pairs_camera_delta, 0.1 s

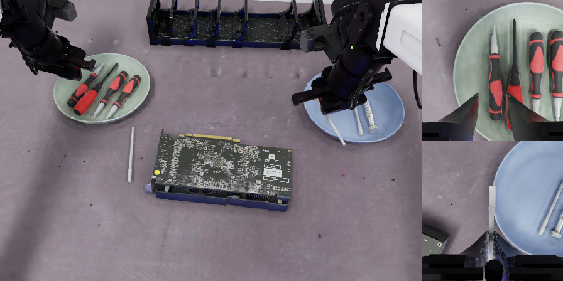R 202 -52 696, -7 41 91, 95 -25 19, 5. L -277 -130 784, 13 30 95, 92 31 -22, 30. Camera 621, 0 -59 -81

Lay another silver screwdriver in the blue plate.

R: position x=+26 y=-17 z=+17 rotation rx=-0.6 ry=+4.9 rz=+6.3 grip=-5 | L: position x=+0 y=+0 z=+0 rotation rx=+0.1 ry=+0.0 rz=+0.0 grip=+1
